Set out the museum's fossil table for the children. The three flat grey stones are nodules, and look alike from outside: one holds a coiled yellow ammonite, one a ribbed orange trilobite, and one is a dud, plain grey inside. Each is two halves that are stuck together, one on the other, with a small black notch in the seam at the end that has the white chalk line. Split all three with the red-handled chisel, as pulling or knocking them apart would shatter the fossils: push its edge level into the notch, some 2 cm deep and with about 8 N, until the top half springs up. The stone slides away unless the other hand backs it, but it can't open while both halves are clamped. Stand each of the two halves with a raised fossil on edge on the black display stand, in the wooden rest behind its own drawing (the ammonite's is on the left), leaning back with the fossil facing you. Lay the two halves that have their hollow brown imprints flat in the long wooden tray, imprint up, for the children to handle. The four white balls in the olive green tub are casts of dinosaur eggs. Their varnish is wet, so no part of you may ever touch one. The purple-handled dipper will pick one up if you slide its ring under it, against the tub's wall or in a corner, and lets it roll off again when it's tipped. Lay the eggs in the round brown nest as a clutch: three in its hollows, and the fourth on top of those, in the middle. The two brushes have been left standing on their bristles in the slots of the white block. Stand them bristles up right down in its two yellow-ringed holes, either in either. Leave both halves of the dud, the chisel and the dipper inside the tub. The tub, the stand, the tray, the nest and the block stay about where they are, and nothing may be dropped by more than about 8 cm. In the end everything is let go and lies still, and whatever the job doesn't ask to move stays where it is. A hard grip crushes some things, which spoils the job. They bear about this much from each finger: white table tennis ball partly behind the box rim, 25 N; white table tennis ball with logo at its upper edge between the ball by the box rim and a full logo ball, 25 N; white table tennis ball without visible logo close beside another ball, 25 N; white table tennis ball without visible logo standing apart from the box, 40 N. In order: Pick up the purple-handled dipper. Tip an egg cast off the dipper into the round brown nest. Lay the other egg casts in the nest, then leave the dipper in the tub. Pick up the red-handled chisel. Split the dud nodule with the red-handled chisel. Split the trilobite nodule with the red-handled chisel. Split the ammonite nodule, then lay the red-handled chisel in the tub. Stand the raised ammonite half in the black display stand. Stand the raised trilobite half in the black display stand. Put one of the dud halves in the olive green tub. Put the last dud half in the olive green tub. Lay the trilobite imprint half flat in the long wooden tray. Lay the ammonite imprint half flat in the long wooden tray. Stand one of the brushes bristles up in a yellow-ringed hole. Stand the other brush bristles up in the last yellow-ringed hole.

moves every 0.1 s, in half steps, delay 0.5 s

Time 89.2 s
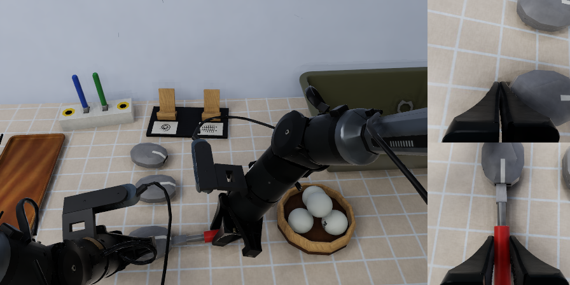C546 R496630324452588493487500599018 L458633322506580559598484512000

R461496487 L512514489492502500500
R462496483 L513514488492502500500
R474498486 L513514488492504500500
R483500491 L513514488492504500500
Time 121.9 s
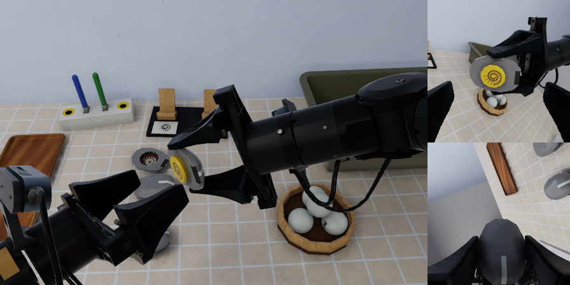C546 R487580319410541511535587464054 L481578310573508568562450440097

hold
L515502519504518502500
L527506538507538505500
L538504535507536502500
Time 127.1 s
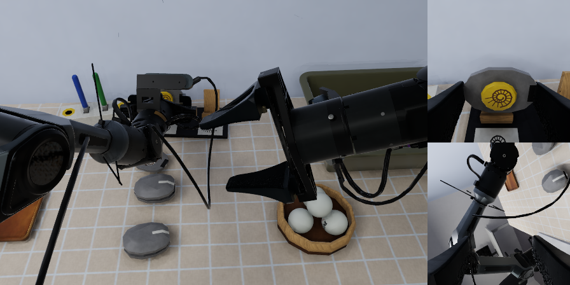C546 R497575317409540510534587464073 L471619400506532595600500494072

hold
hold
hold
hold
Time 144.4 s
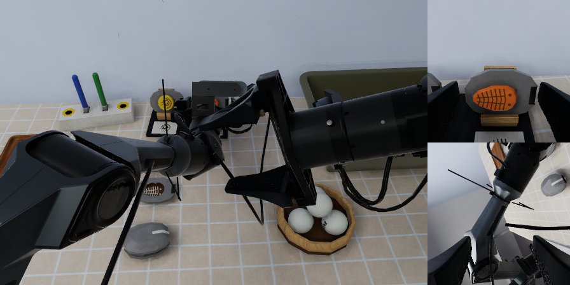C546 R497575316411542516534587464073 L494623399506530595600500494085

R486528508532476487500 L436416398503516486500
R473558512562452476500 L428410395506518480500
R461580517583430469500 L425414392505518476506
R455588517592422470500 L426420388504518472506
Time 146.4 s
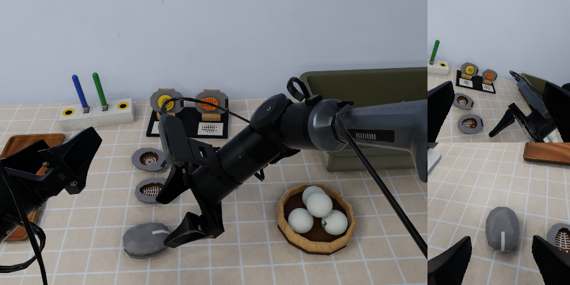C546 R476620323429567479473501596073 L452577326539507592582451469096

R488502508 L497502497
R488502508
R491502505
R494502503
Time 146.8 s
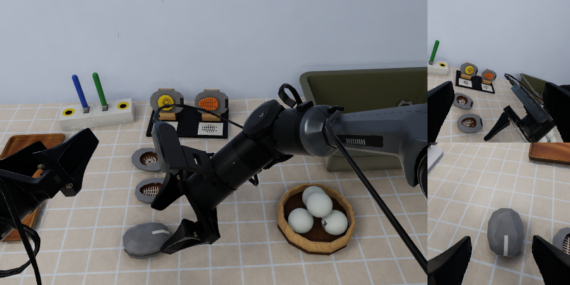C546 R475621322429567478471501596073 L452577326539507592581451469096

hold
hold
hold
hold
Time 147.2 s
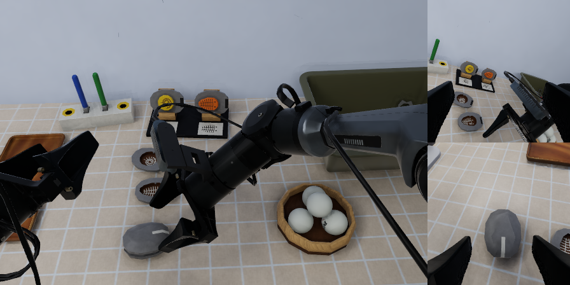C546 R474621323429567479472500596073 L452578325539507592581451469096

R485514495
R469528490500504500500
R465534492
R465532489500504500500
R475520493
R486512499
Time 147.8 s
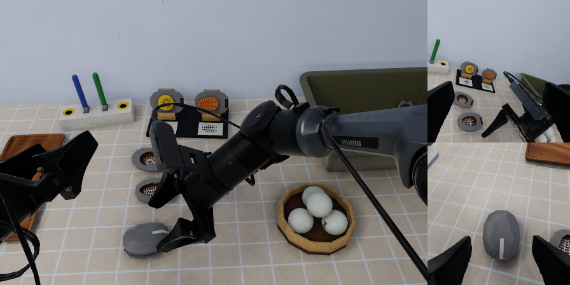C546 R473622324428567480473500596073 L452577325539507592581450470096

R494506503
hold
hold
hold
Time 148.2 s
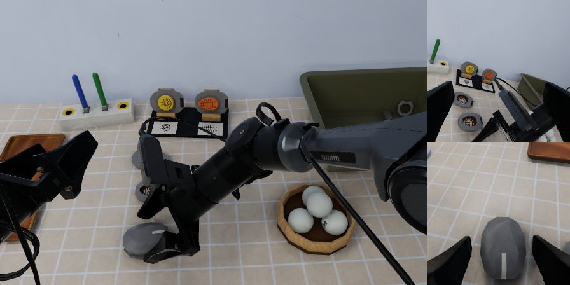C546 R467627321428567481474501597073 L452577325539507592581450470096

hold
R500498500500502500464
R500498500500502500464
R525462512501508499479
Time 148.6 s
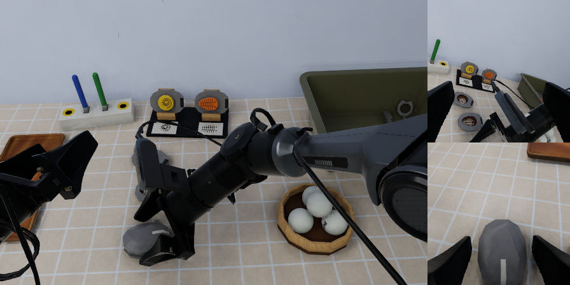C546 R466628321428567481475500597073 L452577325539507592581450470096

R549424523500514497485
R584414550500528494485
R609418574500538492485
R626438583499544490490
R631452586499548490490
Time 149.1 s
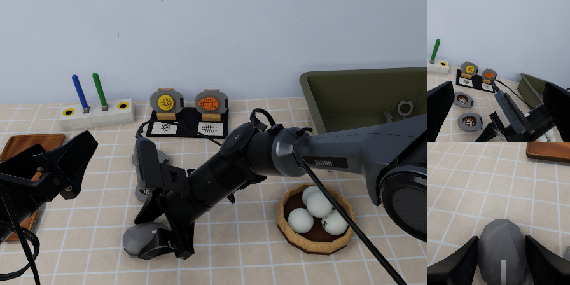C546 R467628322428567482476500597054 L452577325539507592581450470096

R633460584499550493490
R633462584499550493490
R633466584502550493490
R634470583502550493490
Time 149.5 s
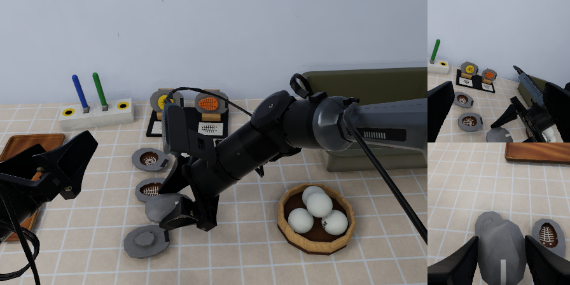C546 R481614332428569495493499600053 L452577325539507592581450470096

R635472585503550494490
R637474586503550494490
R637478586502550496490
R637480586503550497490
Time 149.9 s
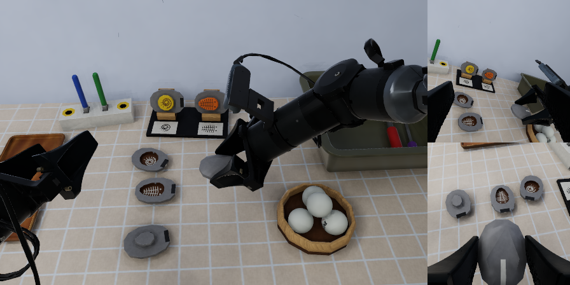C546 R502609346432572514520500598053 L452577325539507592581450470096

R637478589506550497490
R637480592507548496490
R637490592507548496490
R638500590506546497490
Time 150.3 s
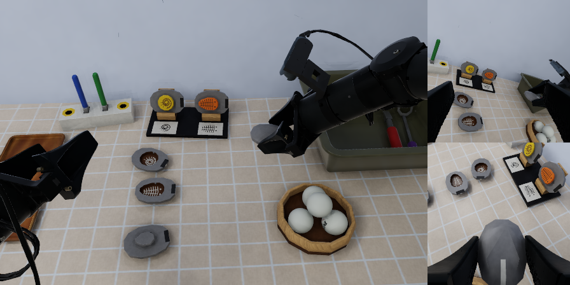C546 R523606359441574532545498589053 L452577325539507592581450470096

R633514584504542499490
R624524578504540499490
R597546560503530497490
R572564545503522497490
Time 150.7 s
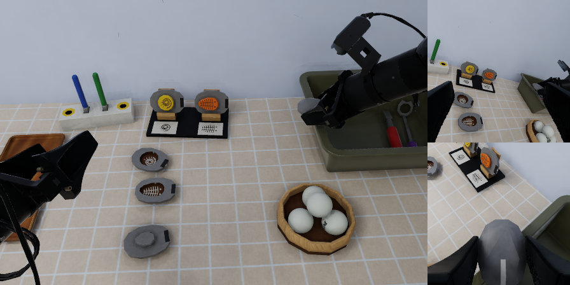C546 R545604374452574548567495574053 L452577325539507592581450470096

R541580527503512497490
R522588518504508499490
R514578509
R511572503
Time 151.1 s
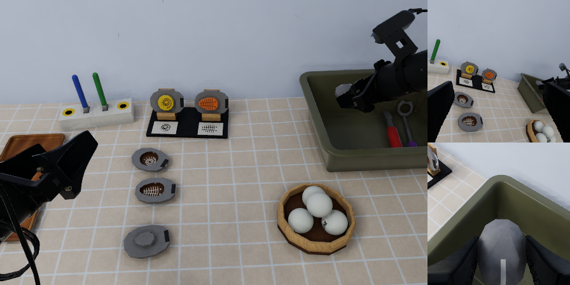C546 R564609386464574558581494558053 L452577325539507592581450470096

R507550502
R507532502
R506514500
R504504499
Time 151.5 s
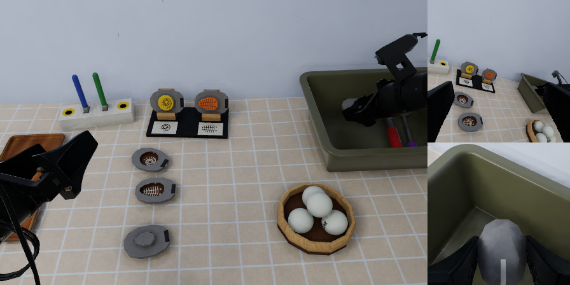C546 R568624389467573560584493554053 L452577325539507592581450470096

R504504496
R504504496
R504504496
R504504496
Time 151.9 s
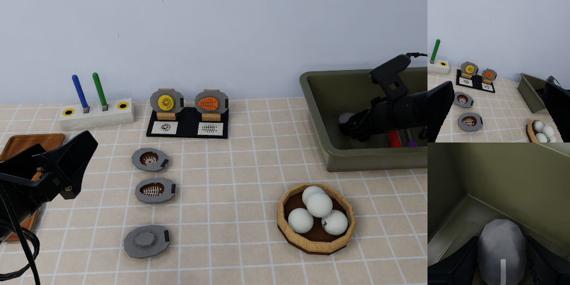C546 R568630390468572561584492553053 L452577325539507592581450470096

R504504496
R504504496
R504504496
R503504497
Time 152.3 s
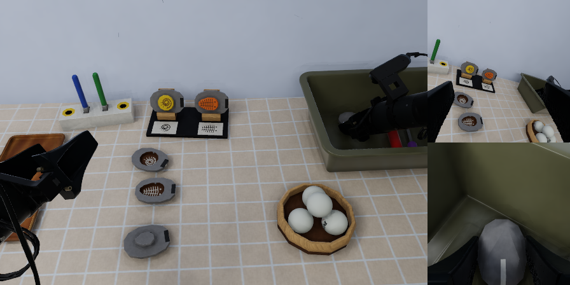C546 R568630390468572561585492553053 L452577325539507592581450470096

R503504497
R503504497
R503502497
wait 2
R501502499500498500514
R501502499500498500513
R500502500500498500509
R494504500
R496502498
R496502498
R496450498
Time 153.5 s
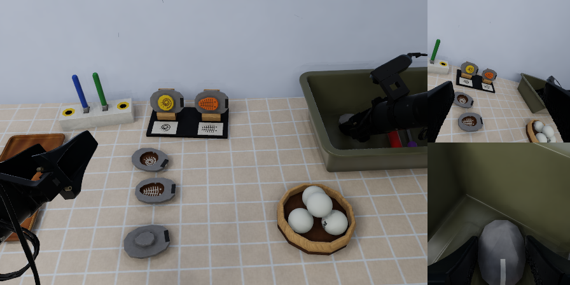C546 R569630390469572562585492552065 L452577325539507592581450470096

R497396497
R496370498
R497358506
R498386507504502504500
R500416506
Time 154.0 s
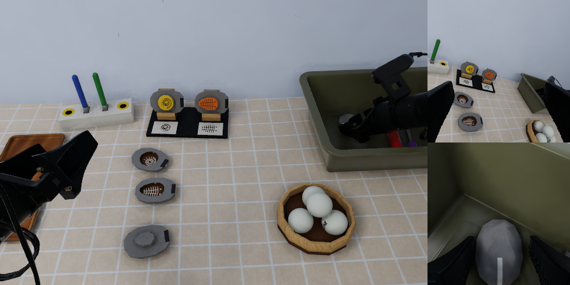C546 R570630390469573561584491553065 L452577325539507592581450470096

R456438476501488501500
R412442446500474503500
R378448425499462501500
R356458412499454501500
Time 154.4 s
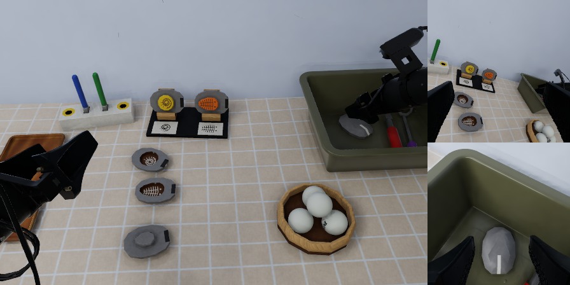C546 R569613389469574560584491554065 L452577325539507592581450470096

R355470408497452503500
R359476410497452503500
R362482410497450503500
R362486410497450503500
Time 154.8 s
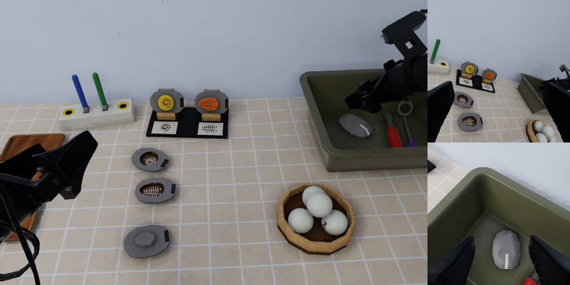C546 R561606382464575555578492562065 L452577325539507592581450470096

R361492408497448506500
R362496407497448506500
R362498407497446506500
R362502407497446506500
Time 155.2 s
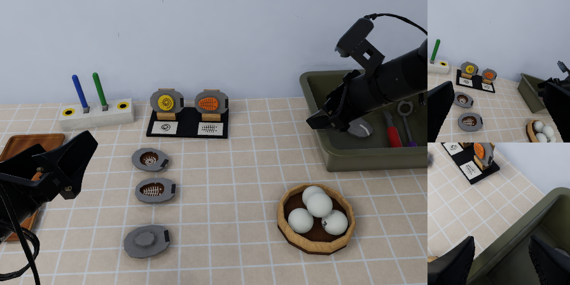C546 R537606367450577540557493582065 L452577325539507592581450470096

R365512407495446507505
R363516411495446507505
R366522414497448508500
R366526414497448508500
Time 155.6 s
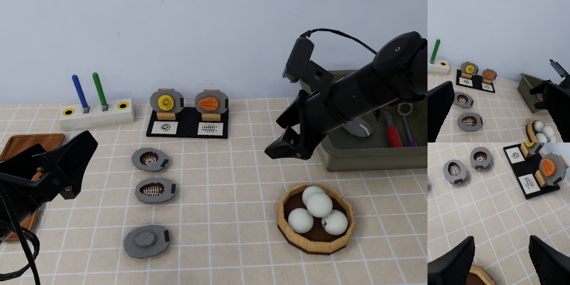C546 R516607352441577522529495595065 L452577325539507592581450470096

R376530422497452508500
R385534429497458508500
R415526453498474507500
R440518474498488507500
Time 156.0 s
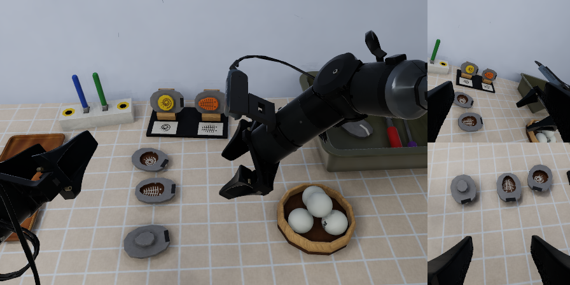C546 R495613337437577500499498600070 L452577325539507592581450470096

R461502490500496506500
R470494500501500507500
R477486505503502506500
R480484508503502506500
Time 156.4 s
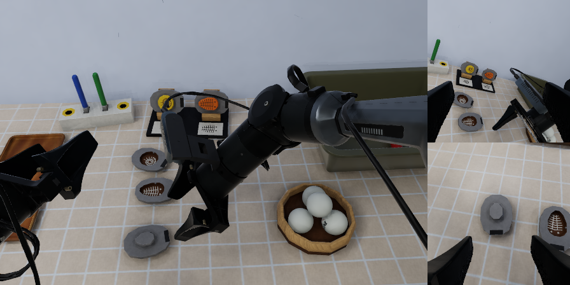C546 R477622324437576483474500597070 L452577325539507592581450470096

R483482508503502506500
R486482508503502506500
R484482506
R484482506
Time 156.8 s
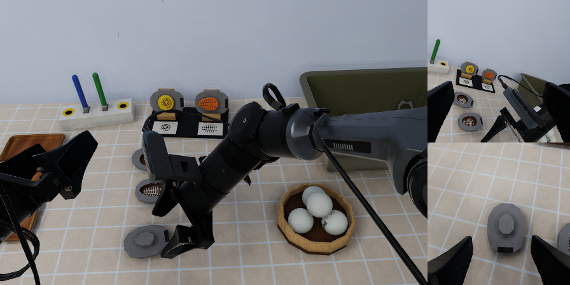C546 R474625322438576480471501596070 L452577325539507592581450470096

R487484507
R491488502
R496494501
hold
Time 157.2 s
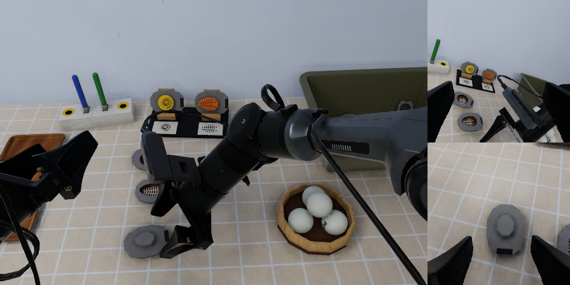C546 R474625322437575481471501596070 L452577325539507592581450470096

hold
hold
R487514498500504500500
R476530495500508500500
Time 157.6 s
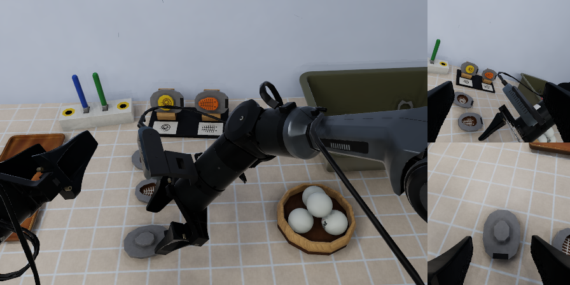C546 R472624323436574482472499596070 L452577325539507592581450470096

R472538493500508500500
R473542492497508500500
R483534494
R490524495
R497514500
R499506501
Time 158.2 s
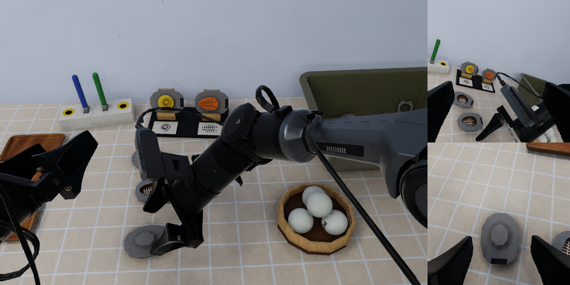C546 R469626323435574485475498597070 L452577325539507592581450470096

R500504500
R500506500
R501506499
R501506499
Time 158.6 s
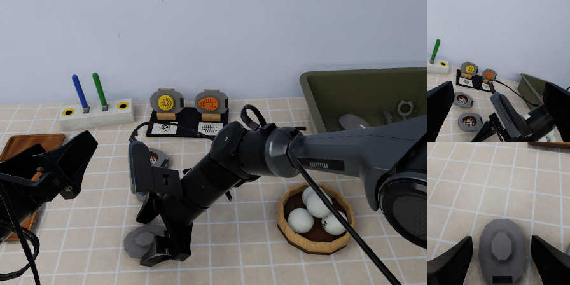C546 R467630322434574485477500597070 L452577325539507592581450470096

R501506499501500499467
R501504499501500499467
R501504499500500500481
R501504499499500499485
R503502497499498499485
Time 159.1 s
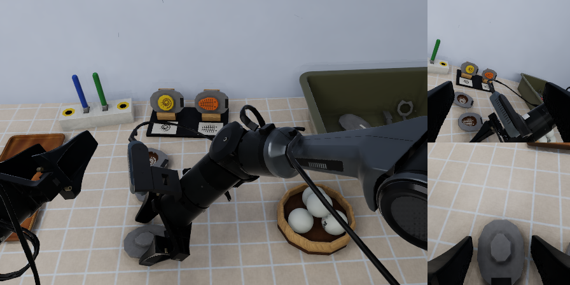C546 R466630322434574485478500597070 L452577325539507592581450470096

R501502499500500500485
R521458505500504497490
R541412511499506496490
R577396533496522493490
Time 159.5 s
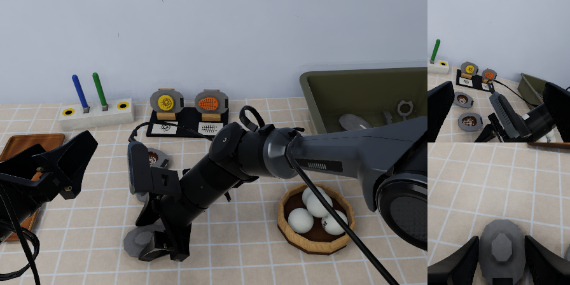C546 R466630322434574485478500597053 L452577325539507592581450470096

R604392554493534493490
R623410566492544491490
R633426567491550487490
R636436565491554487490
R638438563491556487490
R639444565491560487490
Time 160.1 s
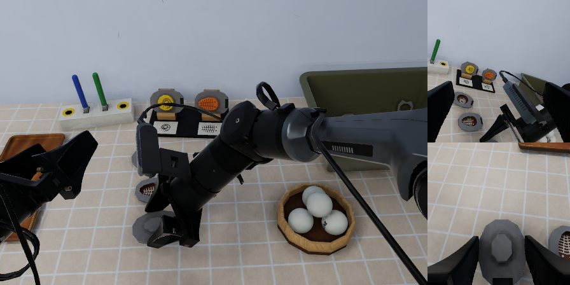C546 R475618326436576491487501599053 L452577325539507592581450470096

R640448566491564487490
R642456565490568490490
R645460565490570490490
R647466565490572490490
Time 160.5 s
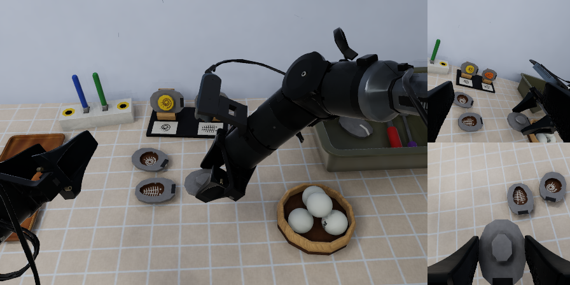C546 R497608338441581506517505598053 L452577325539507592581450470096

R649468567492574488490
R649472569493576490490
R650474571496580490490
R647492568496584490490
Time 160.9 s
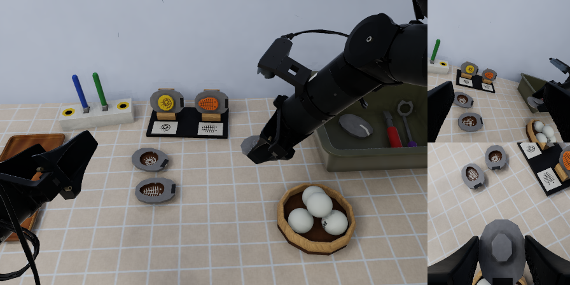C546 R519601350452585522552507585053 L452577325539507592581450470096

R646514567495586488490
R624550554492576488490
R602574545493564490490
R565586532496542493490
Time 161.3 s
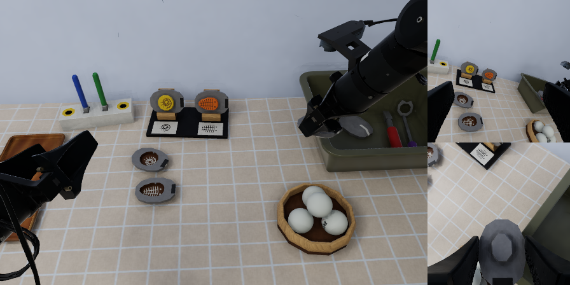C546 R543599361470590533583507556053 L452577325539507592581450470096

R540588526502526496490
R522576518506514497490
R515566513506508497490
R511544512506504497490
